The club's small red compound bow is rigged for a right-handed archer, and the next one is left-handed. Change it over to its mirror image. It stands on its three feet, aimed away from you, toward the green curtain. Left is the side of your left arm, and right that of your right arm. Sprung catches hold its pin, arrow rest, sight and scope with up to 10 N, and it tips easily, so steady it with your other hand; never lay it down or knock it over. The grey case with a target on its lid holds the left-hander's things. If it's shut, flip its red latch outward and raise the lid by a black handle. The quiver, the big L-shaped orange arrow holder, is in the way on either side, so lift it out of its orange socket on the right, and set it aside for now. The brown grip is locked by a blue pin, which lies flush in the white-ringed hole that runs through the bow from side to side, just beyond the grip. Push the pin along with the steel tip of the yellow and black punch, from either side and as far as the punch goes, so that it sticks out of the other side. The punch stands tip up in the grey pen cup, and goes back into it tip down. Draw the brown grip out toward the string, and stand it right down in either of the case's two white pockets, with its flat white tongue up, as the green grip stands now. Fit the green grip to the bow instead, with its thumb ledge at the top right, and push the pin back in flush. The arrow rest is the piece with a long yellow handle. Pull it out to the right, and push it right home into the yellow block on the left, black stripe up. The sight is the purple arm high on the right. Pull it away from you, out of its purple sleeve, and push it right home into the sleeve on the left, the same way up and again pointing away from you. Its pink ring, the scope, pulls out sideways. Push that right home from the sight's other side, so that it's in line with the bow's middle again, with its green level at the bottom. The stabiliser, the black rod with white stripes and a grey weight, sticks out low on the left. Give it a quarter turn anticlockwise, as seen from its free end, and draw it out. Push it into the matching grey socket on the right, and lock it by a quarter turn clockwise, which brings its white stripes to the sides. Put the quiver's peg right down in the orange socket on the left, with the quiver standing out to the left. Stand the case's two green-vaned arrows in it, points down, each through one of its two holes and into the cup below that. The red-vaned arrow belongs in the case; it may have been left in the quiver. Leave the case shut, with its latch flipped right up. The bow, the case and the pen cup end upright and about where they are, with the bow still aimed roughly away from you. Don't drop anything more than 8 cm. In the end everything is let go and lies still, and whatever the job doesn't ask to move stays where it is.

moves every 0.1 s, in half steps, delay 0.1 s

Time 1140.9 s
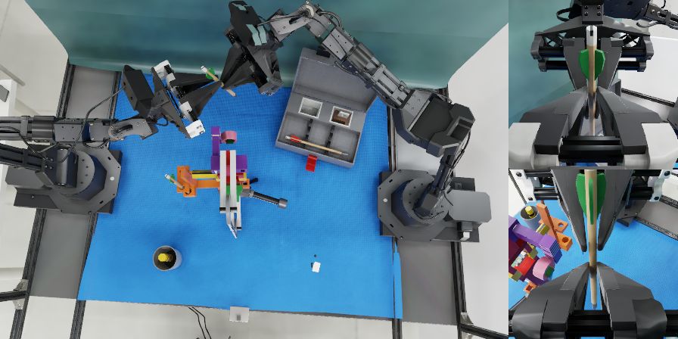C576 R486669339426555463453497588005 L487660341588494547547504412007

L498498500502500500495
L498498500502500500495
L498498498502500500495
hold
hold
L498496500
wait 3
R500500500500500498522
R500500500500500498522
R500502500500500500516
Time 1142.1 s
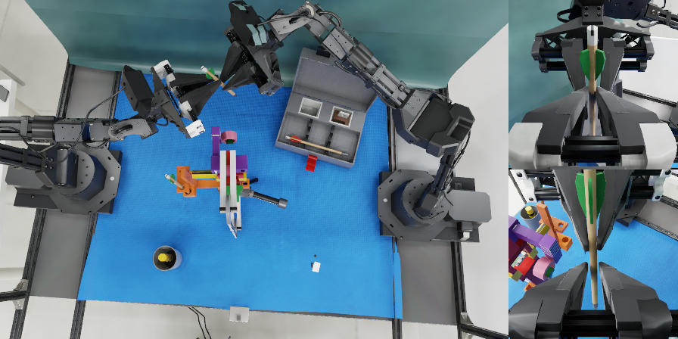C576 R487669339426555463453497588017 L487660341588493547547505412005

hold
hold
hold
hold
